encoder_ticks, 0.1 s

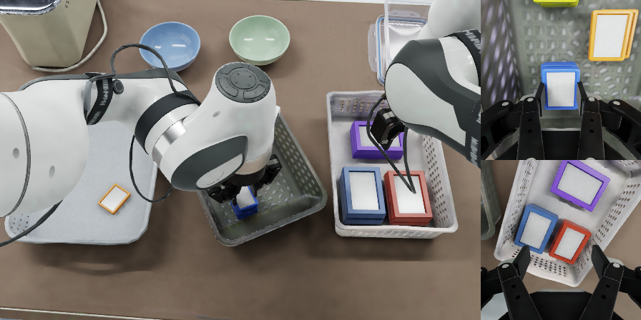R joints -1 -11 18 -129 5 118 -12, 453 -238 170, 0 -1 -100, 47 -88 0, 77. L joints -20 7 -30 -128 6 135 -77, 382 28 45, 1 0 -100, 46 -89 0, 38. Camera 11 -2 858, 48 4 -88, 8 -100 -1
2042,1918,2256,578,2101,3386,1916,77,1825,2129,1711,592,2115,3581,1168,38

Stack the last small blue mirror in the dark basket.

2042,1918,2256,578,2101,3386,1916,77,1824,2137,1711,593,2120,3587,1163,52
